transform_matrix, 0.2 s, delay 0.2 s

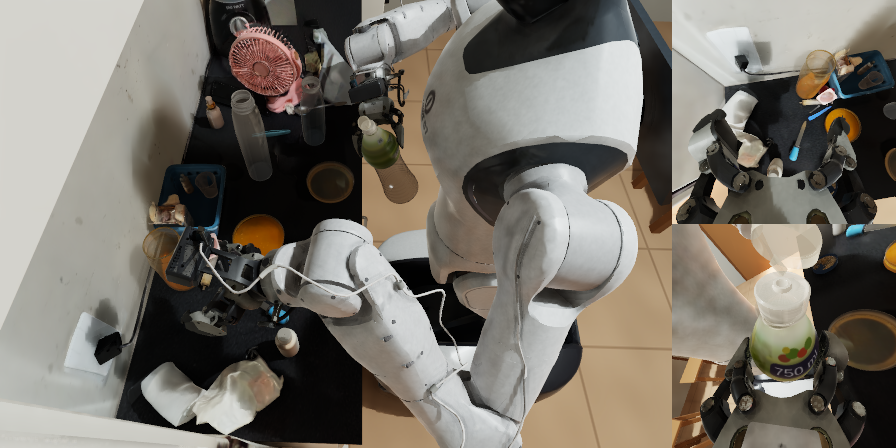R 181 -108 517, -11 93 -35, 91 -4 -41, 86. L 464 253 620, 82 -10 -56, -14 -99 -3, 120. Camera 259 476 1216, 2 -49 -87, -100 -3 0
right matrix: 0.392 0.913 -0.111 0.181 0.360 -0.041 0.932 -0.108 0.847 -0.405 -0.345 0.517; gripper: 0.086
left matrix: 0.554 -0.143 0.820 0.464 -0.104 -0.989 -0.102 0.253 0.826 -0.028 -0.563 0.620; gripper: 0.120

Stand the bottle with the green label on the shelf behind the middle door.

right matrix: 0.361 0.932 -0.007 0.150 0.317 -0.116 0.941 -0.134 0.877 -0.342 -0.337 0.476; gripper: 0.066
